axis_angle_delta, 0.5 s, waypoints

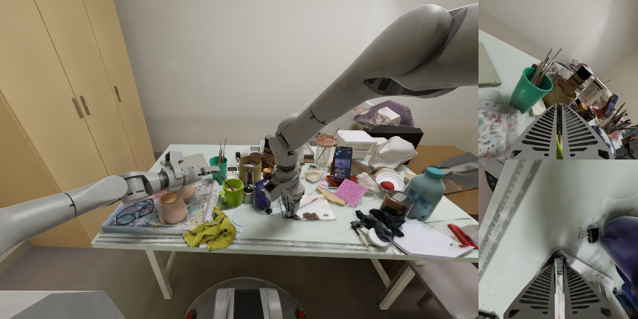R 323 -180 26, 13 -21 -97, 85 52 0, 14. L 447 123 146, 71 -64 -29, -36 -69 63, 6. Base. Camera -237 25 593, 86 0 -50, 0 -100 -1

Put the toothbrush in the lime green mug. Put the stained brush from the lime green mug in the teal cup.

right position: 0.1 0.3 0.1; rotation: 0.02 -0.61 -0.80 0.7; gripper: 0.0
left position: -0.1 0.1 0.5; rotation: -0.61 -0.73 0.31 0.9; gripper: 0.0
base: 0.0 0.0 0.0
